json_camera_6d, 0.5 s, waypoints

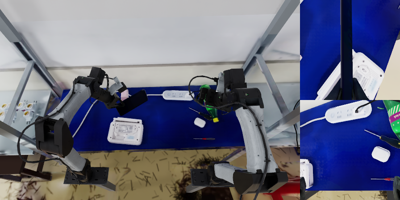R 251 4 796, -24 5 97, 94 25 22, 97. L -141 21 914, 65 36 67, 47 50 -73, 10. Camera 972, -1 -51 -86
{"right": {"position": [0.251, 0.004, 0.796], "rotation": [0.235, -0.966, 0.111, 0.943, 0.254, 0.216], "gripper": 0.097}, "left": {"position": [-0.141, 0.021, 0.914], "rotation": [0.597, -0.788, -0.151, 0.473, 0.498, -0.727], "gripper": 0.010}}

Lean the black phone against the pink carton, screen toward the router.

{"right": {"position": [0.334, -0.015, 0.769], "rotation": [0.045, -0.998, 0.035, 0.999, 0.045, 0.023], "gripper": 0.098}, "left": {"position": [-0.183, -0.006, 0.940], "rotation": [0.776, -0.570, -0.268, 0.257, 0.675, -0.691], "gripper": 0.000}}
